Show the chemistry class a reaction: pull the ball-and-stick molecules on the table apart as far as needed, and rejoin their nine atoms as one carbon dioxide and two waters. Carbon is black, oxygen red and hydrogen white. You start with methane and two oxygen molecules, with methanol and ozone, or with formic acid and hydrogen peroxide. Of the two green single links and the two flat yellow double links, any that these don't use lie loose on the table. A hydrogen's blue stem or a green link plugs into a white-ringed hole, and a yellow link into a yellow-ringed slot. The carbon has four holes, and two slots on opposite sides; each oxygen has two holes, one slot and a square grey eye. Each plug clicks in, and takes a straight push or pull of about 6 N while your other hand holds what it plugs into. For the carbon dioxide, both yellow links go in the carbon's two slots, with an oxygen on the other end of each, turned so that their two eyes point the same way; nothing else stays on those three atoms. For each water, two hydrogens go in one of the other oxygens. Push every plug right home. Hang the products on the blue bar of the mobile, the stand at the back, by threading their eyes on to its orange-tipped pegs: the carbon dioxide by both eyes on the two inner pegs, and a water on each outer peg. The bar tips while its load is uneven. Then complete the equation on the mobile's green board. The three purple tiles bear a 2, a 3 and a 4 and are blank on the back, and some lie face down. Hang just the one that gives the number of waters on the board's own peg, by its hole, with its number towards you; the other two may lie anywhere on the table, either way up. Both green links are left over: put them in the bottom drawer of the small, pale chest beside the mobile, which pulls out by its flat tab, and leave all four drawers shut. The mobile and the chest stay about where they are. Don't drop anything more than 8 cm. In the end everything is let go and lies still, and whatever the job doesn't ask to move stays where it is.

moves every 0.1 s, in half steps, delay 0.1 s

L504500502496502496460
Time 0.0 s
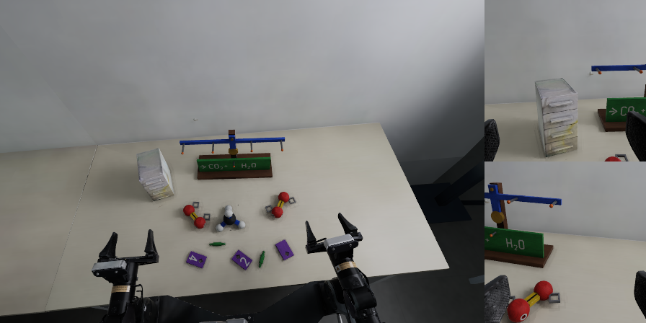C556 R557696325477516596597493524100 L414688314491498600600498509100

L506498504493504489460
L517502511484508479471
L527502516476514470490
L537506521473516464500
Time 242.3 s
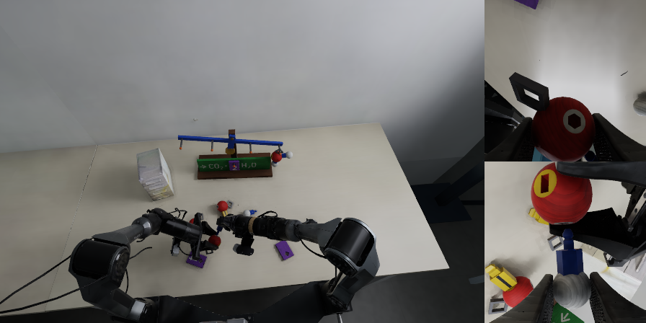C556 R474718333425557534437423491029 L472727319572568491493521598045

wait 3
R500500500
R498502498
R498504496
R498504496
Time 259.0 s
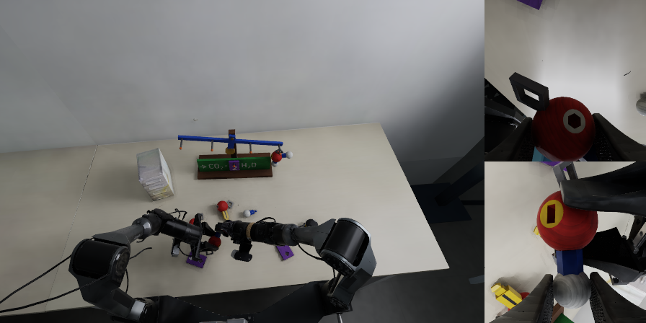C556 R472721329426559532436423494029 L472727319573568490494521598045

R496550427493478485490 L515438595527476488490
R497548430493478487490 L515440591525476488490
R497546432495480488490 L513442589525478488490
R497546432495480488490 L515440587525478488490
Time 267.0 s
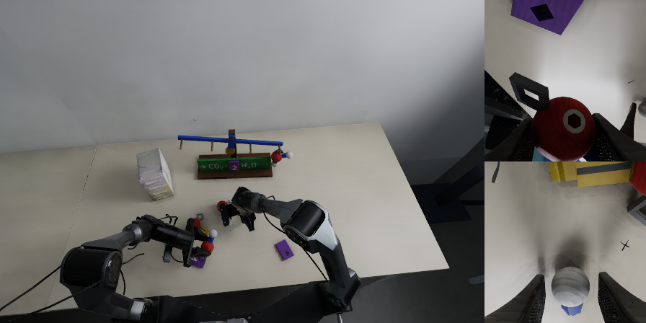C556 R498744352510598517473486595042 L466726314573568491494520598045

R502508498
R502508498
R502506498
hold
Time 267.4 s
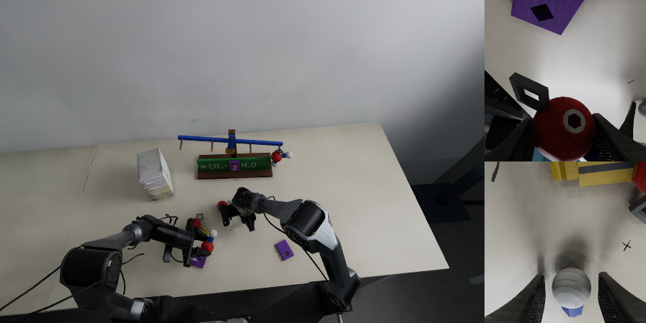C556 R498744352509598517473486595042 L466726314573568491494520598045

hold
R500500500500500500460
R500500500500500500460
R500500500500500500472
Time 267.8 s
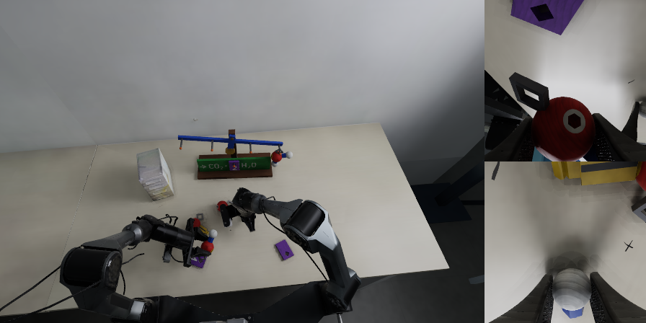C556 R499745352510598517473486595029 L466726314573568491494520598045

R500500500500500500472
R500500500500500500472
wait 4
R500492500 L498504496504504504490
R500486500 L495508490508510507490
R500488500 L487514483515520515490
R500488500 L484520477520528522490
R498488502 L480522478526534524490
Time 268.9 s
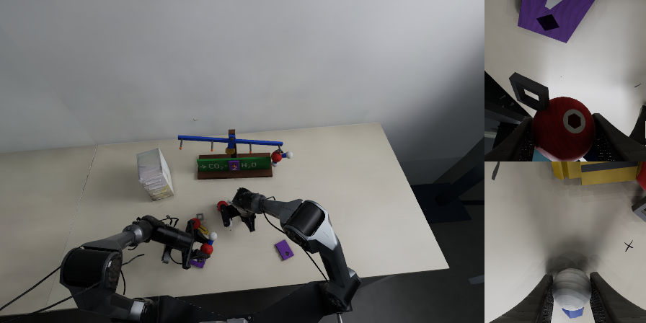C556 R499745352510598517473486595029 L465728312570570488499518598045

R498488502 L477522480530536524490
R498488502 L475520484532538525490
R498488502 L475518488532538525490
R498488502 L474516494532536523490
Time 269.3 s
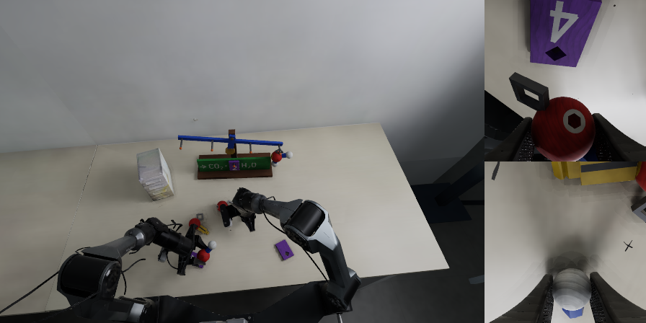C556 R499745352510598518473486595029 L462731307558580485518506598045

R498492502 L474514498532536523490
R496494502 L476512502533536521490
R496496502 L478510504535538521490
L477508508535538519490
